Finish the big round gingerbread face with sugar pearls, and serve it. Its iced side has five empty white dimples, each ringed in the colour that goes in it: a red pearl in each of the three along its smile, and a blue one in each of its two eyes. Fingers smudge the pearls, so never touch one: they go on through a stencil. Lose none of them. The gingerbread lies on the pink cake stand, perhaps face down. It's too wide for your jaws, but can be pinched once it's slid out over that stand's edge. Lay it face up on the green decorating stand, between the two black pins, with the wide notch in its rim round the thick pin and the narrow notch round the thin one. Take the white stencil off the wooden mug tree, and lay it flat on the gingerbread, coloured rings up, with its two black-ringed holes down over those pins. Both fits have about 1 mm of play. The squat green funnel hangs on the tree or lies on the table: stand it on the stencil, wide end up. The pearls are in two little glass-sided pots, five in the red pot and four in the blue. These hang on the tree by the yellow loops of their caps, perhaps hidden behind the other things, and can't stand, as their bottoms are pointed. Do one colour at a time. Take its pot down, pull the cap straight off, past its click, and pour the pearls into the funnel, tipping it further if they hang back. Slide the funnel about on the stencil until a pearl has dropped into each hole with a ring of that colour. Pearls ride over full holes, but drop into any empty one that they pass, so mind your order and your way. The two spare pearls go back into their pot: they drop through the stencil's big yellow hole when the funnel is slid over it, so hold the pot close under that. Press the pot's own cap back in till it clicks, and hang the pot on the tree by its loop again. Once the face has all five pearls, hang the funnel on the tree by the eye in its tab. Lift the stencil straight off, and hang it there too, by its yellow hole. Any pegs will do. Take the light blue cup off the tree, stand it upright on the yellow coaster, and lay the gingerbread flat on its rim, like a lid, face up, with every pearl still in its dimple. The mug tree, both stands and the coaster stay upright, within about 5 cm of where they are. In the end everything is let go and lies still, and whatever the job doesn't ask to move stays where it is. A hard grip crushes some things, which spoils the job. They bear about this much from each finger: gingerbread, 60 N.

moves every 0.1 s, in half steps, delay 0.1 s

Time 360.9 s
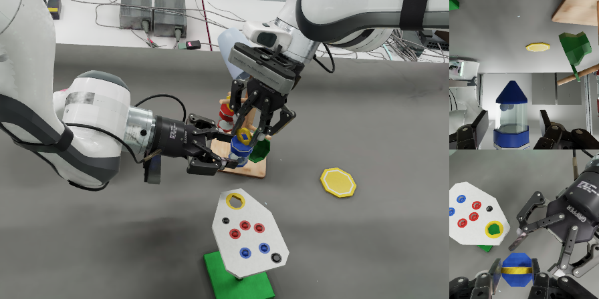C549 R528633373472590467423499563038e636539322 L526645376596525508491502600064e429534305

L405458473
L411454468
R517492496 L438458468
R533484494500502498490 L462464469
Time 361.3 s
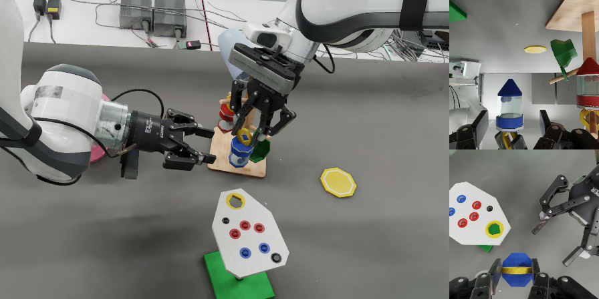C549 R529633373473590467423500564038e636539322 L515643377596525508491503600064e426532303

R558472489 L478470471
R580462488 L484474472
R586462489503502496490 L485476474
R598462491504502497490 L484478480
